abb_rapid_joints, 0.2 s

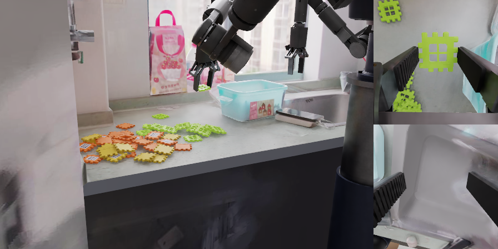R joints -57 64 90 -102 34 134 12, 466 -414 138, -1 4 -100, -4 -100 -4, 75. L joints -137 -102 150 -72 -25 89 -51, 613 20 128, 30 -17 -94, -23 -97 10, 54. Camera -306 1113 409, 65 -71 -29, -74 -67 0
T_ROB_R: MoveAbsJ [-56.9,63.8,89.7,-102.0,34.1,134.0,12.0], vmax, fine, tool0;
T_ROB_R: g_MoveTo 74.8;
T_ROB_L: MoveAbsJ [-137.4,-102.0,150.4,-72.5,-25.1,88.9,-51.5], vmax, fine, tool0;
T_ROB_L: g_MoveTo 53.7;

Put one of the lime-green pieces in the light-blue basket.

T_ROB_L: MoveAbsJ [-137.6,-104.0,152.0,-76.3,-25.2,88.9,-50.2], vmax, fine, tool0;
T_ROB_L: g_MoveTo 38.2;
